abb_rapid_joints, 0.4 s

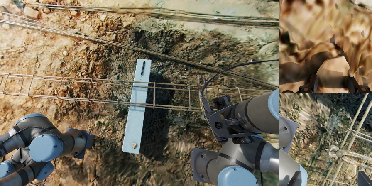R joints -23 -48 -120 -109 84 -46, 215 -308 234, 5 -13 -99, 92 39 -1, 87. L joints 60 -136 -160 22 83 -13, -107 655 -215, 10 10 -99, 28 95 12, 52. Camera 142 -47 689, 30 11 -95, 14 -99 -7
T_ROB_R: MoveAbsJ [-23.5,-48.2,-120.2,-108.9,84.0,-46.3], vmax, fine, tool0;
T_ROB_R: g_MoveTo 87.1;
T_ROB_L: MoveAbsJ [60.4,-135.8,-159.7,21.7,82.9,-13.1], vmax, fine, tool0;
T_ROB_L: g_MoveTo 51.8;

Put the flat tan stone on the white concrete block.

T_ROB_R: g_MoveTo 87.6;
T_ROB_L: MoveAbsJ [60.4,-127.3,-160.8,14.2,82.9,-13.1], vmax, fine, tool0;
T_ROB_L: g_MoveTo 12.1;
